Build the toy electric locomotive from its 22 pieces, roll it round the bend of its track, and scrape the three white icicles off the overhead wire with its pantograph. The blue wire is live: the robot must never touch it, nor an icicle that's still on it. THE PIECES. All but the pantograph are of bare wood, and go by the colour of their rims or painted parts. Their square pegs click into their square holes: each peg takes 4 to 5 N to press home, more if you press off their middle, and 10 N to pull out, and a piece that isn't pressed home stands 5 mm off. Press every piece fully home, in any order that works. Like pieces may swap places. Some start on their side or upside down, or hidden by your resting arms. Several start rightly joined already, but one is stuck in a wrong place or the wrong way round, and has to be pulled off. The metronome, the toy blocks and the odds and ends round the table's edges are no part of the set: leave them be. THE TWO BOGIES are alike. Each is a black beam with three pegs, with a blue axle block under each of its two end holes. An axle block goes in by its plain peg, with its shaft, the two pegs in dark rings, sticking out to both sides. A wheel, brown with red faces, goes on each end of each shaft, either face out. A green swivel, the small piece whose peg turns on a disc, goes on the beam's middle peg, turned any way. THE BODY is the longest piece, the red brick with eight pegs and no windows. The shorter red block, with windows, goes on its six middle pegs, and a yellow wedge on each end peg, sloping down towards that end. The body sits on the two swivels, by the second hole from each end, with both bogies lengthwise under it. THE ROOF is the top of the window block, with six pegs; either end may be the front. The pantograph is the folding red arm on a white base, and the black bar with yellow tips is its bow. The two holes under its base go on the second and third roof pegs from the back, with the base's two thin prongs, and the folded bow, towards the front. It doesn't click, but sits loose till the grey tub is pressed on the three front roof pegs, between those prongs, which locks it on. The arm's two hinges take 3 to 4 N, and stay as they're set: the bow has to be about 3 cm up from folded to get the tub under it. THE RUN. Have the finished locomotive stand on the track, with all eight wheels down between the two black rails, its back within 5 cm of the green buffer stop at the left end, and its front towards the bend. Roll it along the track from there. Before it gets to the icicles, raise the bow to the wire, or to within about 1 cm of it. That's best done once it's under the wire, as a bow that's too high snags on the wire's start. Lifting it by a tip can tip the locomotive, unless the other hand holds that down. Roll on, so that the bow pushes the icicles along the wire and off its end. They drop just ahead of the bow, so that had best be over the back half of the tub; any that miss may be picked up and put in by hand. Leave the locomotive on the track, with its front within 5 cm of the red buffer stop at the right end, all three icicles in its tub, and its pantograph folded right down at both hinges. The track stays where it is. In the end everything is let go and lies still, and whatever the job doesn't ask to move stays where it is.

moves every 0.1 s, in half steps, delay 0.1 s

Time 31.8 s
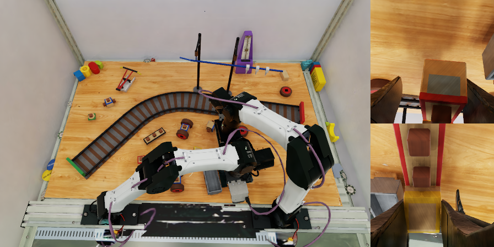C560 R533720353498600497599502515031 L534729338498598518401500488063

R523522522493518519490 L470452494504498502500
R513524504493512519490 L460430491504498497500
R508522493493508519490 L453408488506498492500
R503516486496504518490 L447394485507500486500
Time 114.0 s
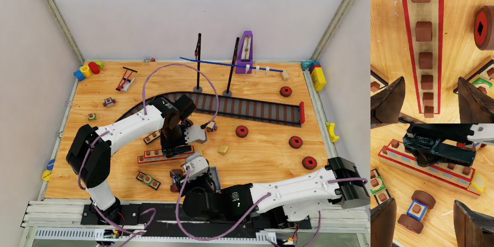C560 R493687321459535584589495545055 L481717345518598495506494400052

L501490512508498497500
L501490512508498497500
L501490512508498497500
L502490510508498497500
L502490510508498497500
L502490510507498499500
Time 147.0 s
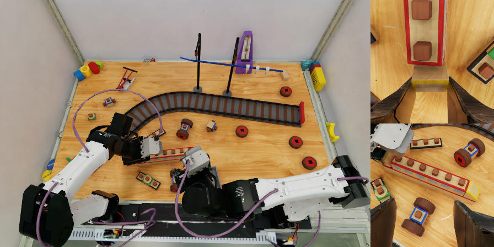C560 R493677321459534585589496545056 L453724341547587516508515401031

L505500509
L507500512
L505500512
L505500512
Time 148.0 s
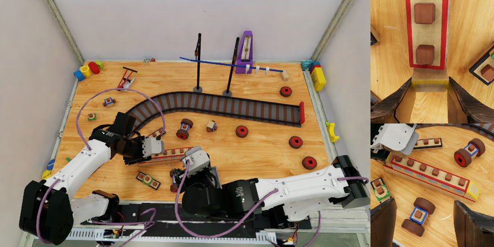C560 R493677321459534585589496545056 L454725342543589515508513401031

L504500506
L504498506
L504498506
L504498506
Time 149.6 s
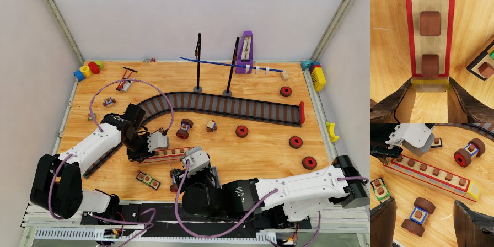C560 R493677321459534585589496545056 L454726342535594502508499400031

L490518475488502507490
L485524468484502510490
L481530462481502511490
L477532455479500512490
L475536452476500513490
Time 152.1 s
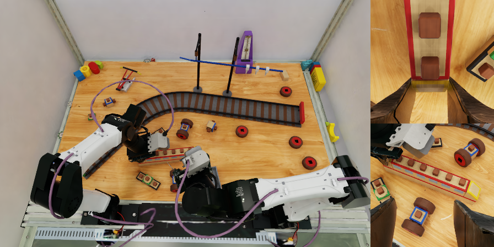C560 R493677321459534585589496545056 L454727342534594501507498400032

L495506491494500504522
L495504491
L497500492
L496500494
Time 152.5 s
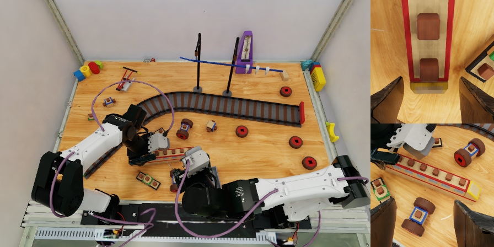C560 R493677321459534585589496545056 L454728342534594500507497400055

L496500494
L496500494
L496500494
L496500494
L496500494
L496500494
L496500494
L496500494
L496500494
L497498496
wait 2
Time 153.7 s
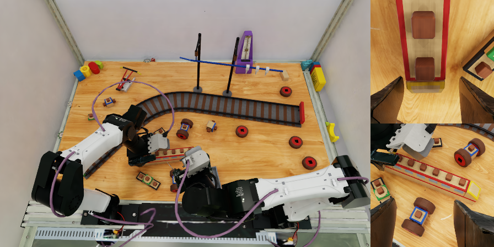C560 R493677321459534585589496545056 L453728341533594498507496400055

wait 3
L501482503
L501466503
L500440504
L498422508504498497500
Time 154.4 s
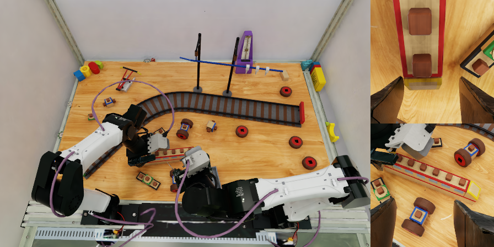C560 R493677321459534585589496545056 L453726341532595497508494400055

L478422523502484501500
L454432535501468503500
L455456529498470504500
L444476533496462505500
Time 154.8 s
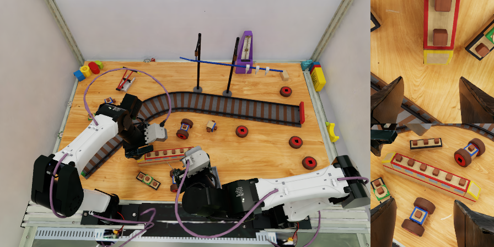C560 R493677321459534585589496545056 L451715345533594502515497401055

L442490536493460505500
L432494551493450505500
L425494566496444507500
L427496567497444505500
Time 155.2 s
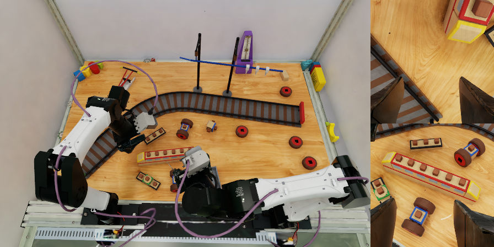C560 R493677321459534585589496545056 L443714351529595504535493407055

L430496566497446505500
L427496567500444504500
L428496569500444504500
L426496568502444505500
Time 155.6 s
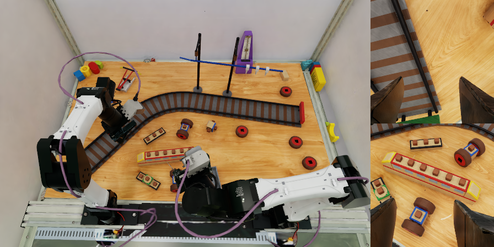C560 R493677321459534585589496545056 L433714360525597508559491420055

L427496571502442505500
L425496570502442505500
L424496572504442506500
L423496571504442506500
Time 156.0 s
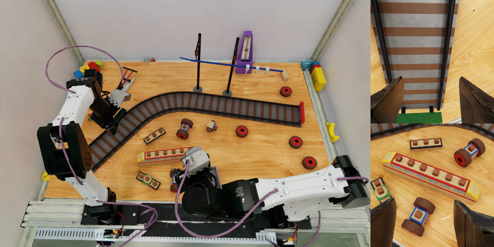C560 R493677321459534585589496545056 L423715370520597512578492438055

L423496571503440508500
L424496569502440505500
L423496567502440505500
L421498561500440504500
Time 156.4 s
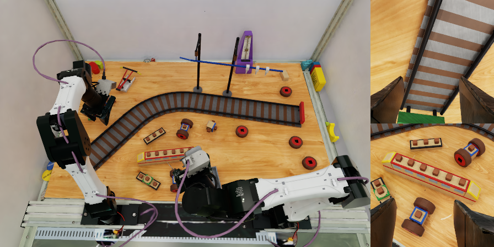C560 R493677321459534585589496545056 L412715382513598517592494462055

L421500557499440506500
L421504557499438506500
L425508552498440504500
L445506535498454504500
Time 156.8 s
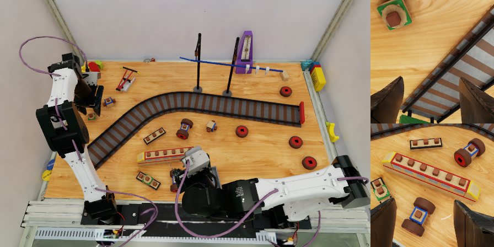C560 R493677321459534585589496545056 L401717392506598519599496488055

L454514526498462504500
L463518517498468504500
L464520523501472503500
L463520522503474504500
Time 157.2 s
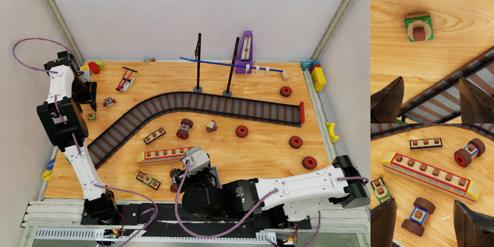C560 R493677321459534585589496545056 L396720397502598517600497506055

L468520515503480504500
L475516514505486504500
L481514515507492504500
L483516516507494504500
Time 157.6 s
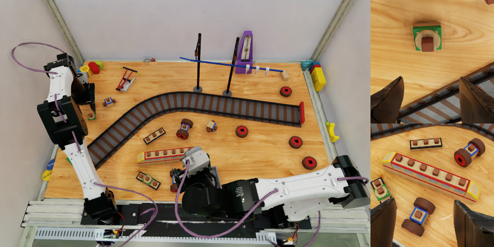C560 R493677321459534585589496545056 L394723398501599516599497513055

L483520512507496504500
L486526506505496503500
L487524505
L486514506504496502500
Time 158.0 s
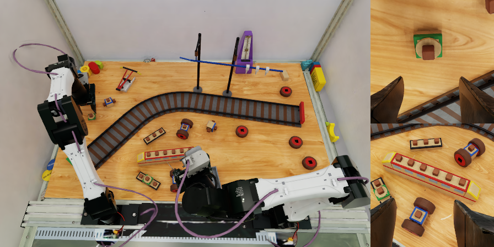C560 R493677321459534585589496545056 L394726399500599517599497514055

L484504510505496503500
L485502508505496503500
L485502508505496503500
L485502508505496503500
L485502508505496503500
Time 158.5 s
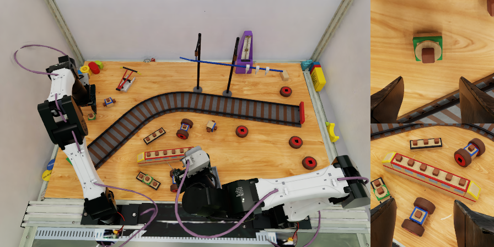C560 R493677321459534585589496545056 L394726399500599517599497514055

L486502506503496504500
L487502505
L489502504
L489502504
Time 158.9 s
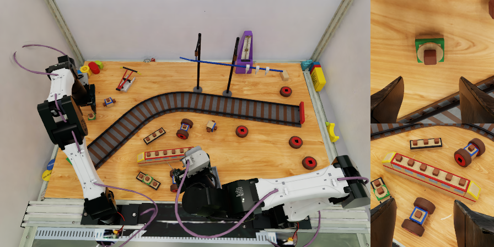C560 R493677321459534585589496545056 L393726399500598518599498514055

L489502504
L489502504
L489502504
L491502505
L489502504
L489502504
L489502504
L489502504
L491502505
L491502505
L493500505
L496498505
L496498505
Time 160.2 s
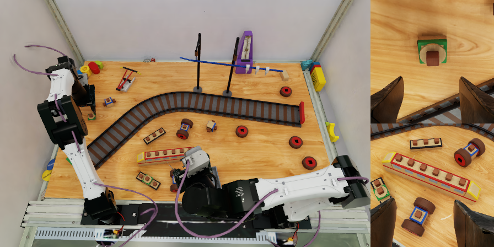C560 R493677321459534585589496545056 L392727399499599517599498515055

L496498505
L496498505
L496512507
L496526507502496501500
L498534508
L499532502
L499530502
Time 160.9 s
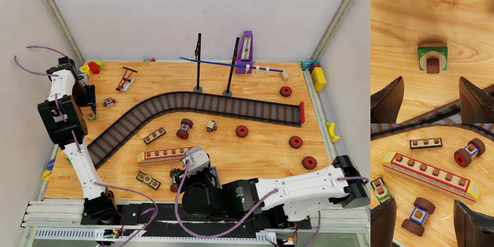C560 R493677321459534585589496545056 L392730400499598518599498516055

L501524503502496501500
L500524504
L501526503
L500524504
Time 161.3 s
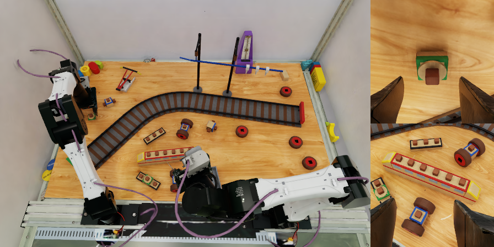C560 R493677321459534585589496545056 L392733400499598518598498517055

L501526503500498500500
L502522501
L503518499
L503512499
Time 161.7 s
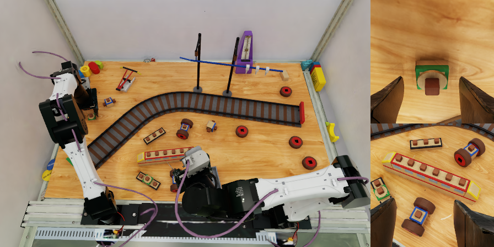C560 R493677321459534585589496545056 L392735401498598518598498518055

L503508499
L503506499
L504506497
L503506499
L504506497
L503506499
L504506497
L503506499
L503506499
L504506497
L503506499
L503506499
L503506499
L503506499
L504506497
L503506499
L502504496
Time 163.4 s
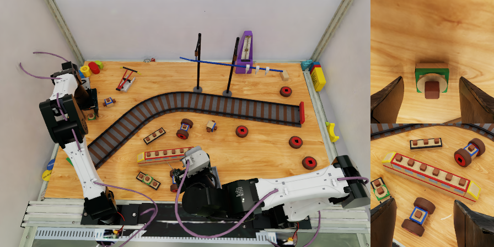C560 R493677321459534585589496545056 L392736401498598518598498518055

hold
hold
hold
L503502499500500500463
L503502499500500500463
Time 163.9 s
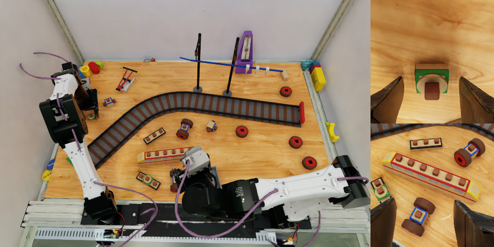C560 R493677321459534585589496545056 L392737401499598518598498519051

L500500500500500500473
L500498500500500500489
L500498500500500500489
L502498501500500500489
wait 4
L500484500
L500468500
L505446498500502500490
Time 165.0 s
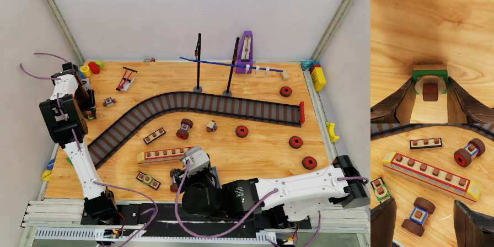C560 R493677321459534585589496545056 L392737400499598518598498519030

L510426498502506501490
L537422489502516501490
L562424479504528502490
L569426478506532501490
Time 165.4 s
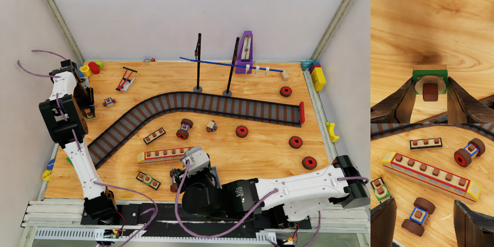C560 R493677321459534585589496545056 L393733400499599516598498518030

L581428475508538502490
L583436476508542502490
L575452474507538499490
L581458475507542499490
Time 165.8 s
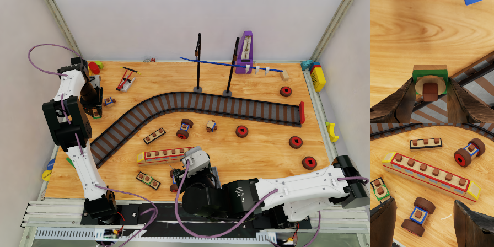C560 R493677321459534585589496545056 L405726395500599516600499502030

L585460477510544498490
L576460482512540499490
L583458485513542497490
L585458486513544495490
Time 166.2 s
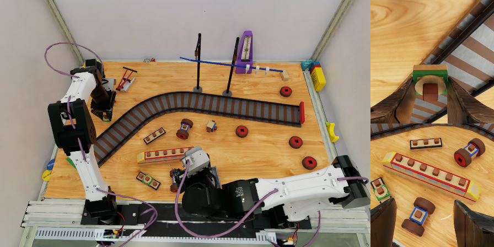C560 R493677321459534585589496545056 L416725390503599514599499485030

L578464487513540497490
L583464481511542496490
L588464481512544495490
L578464482512540495490
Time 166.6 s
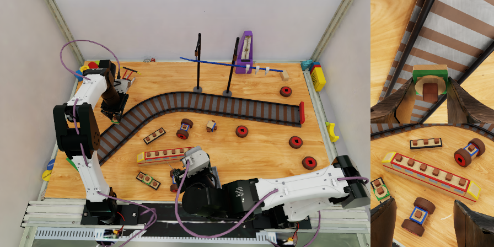C560 R493677321459534585589496545056 L428723386505599514595500467030

L584464479512542495490
L587464478512542495490
L579466479510538494490
L585466477510542494490
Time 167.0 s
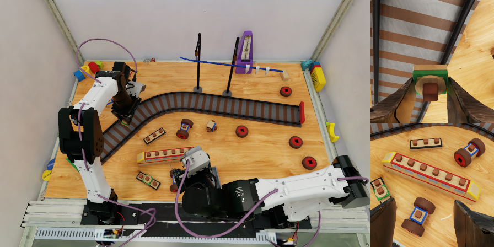C560 R493677321459534585589496545056 L439721382508599514587500451030

L586468475510542494490
L577470475508538493490
L585474473508542493490
L585476473508542493490
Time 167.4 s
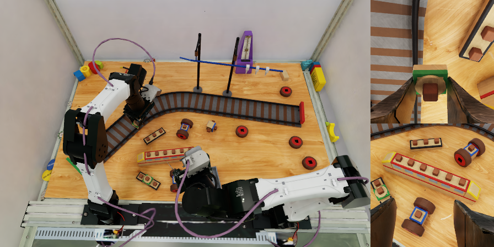C560 R493677321459534585589496545056 L451720379511598514577500436030

L578480474508538493490
L568492475508534493490
L553500484508528493490
L542504487508522493490
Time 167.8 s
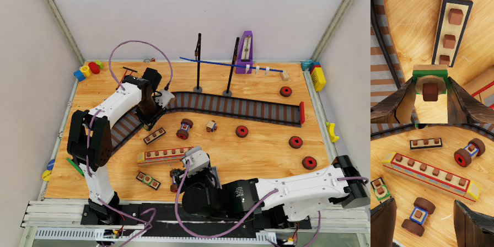C560 R493677321459534585589496545056 L461721374513598512566500424030

L538502492509520491490
L529502496509516491490
L521502499509512491490
L515498501509510491490
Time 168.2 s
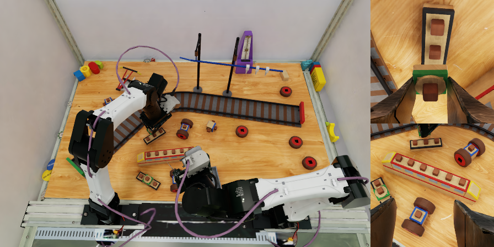C560 R493677321459534585589496545056 L464724372514598511561500421030

L515498501506508492490
L515496501506508492490
L515498501506508492490
L513496500506508492490
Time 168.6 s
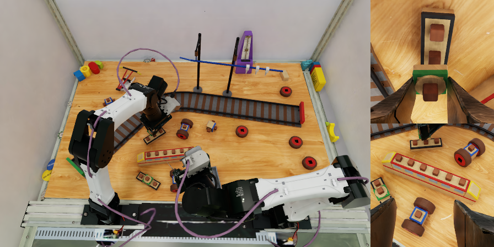C560 R493677321459534585589496545056 L464727372514598512561501420030

L513492500506508492490
L515486501506508492490
L515484501506508492490
L513484500504508493490
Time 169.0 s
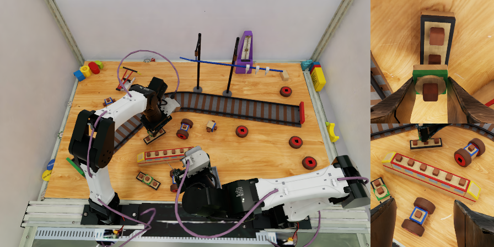C560 R493677321459534585589496545056 L464728372515598513561501420030

L513484497504508493490
L513482497504508493490
L513484497504508493490
L513484497504508493490
L513484497504508493490
L513484497504508493490
L513484497504508493490
L512484499504508493490
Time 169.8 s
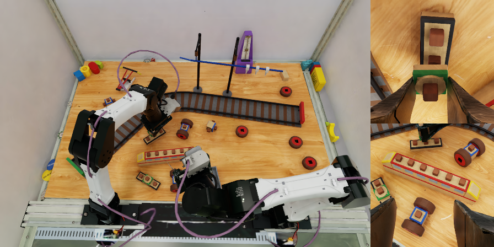C560 R493677321459534585589496545056 L464728372515598512560501420030

L509484500504506495490
L506488501504504497490
L504494500
L504496500
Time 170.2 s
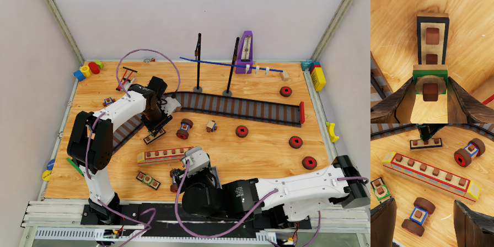C560 R493677321459534585589496545056 L465727372518598513558501419030

L504496500
L502496501
hold
L502496501
L502496501
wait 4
L502502501500502500490
L501506503497504501490
L501512503496504505490
L502516505493506505490
L500514504493504505490
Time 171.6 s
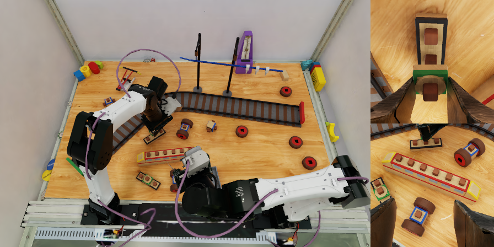C560 R493677321459534585589496545056 L465726372518597513557501418030

L500514504493502505490
L499514502494502504490
L499514502494500504490
L499512502494500504490
